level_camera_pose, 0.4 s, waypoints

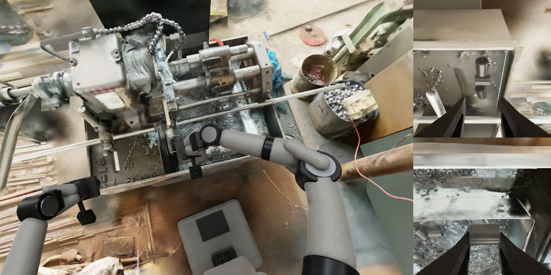R -65 832 183, -7 99 8, -97 -5 -24, 28. L -402 777 53, -7 96 27, -97 -1 -24, 35. Camera 986, 0 96 28, 100 0 0
R484708296493599508403495476028 L399694263493596527403499476035

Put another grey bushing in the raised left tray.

R452705287494598517403498475000 L399694263492596527403499476035
